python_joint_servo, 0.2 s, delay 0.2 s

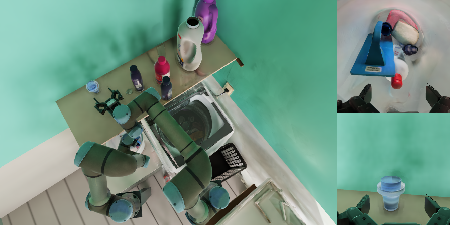R joints 123 -63 60 13 87 1, 616 302 798, 80 57 -18, 58 -82 -1, 88. L joints 65 -57 138 -175 -70 -79, 463 308 276, 19 28 -94, -83 56 0, 88. Camera 146 -8 1750, 32 -4 -95, -12 -99 0
right.servo_j([2.145, -1.095, 1.042, 0.232, 1.520, 0.018])
right.gripper.move(0.088)
left.servo_j([1.138, -0.996, 2.410, -3.059, -1.229, -1.377])
left.gripper.move(0.088)

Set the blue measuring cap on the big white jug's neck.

right.servo_j([2.216, -0.981, 0.873, 0.389, 1.677, 0.046])
right.gripper.move(0.087)
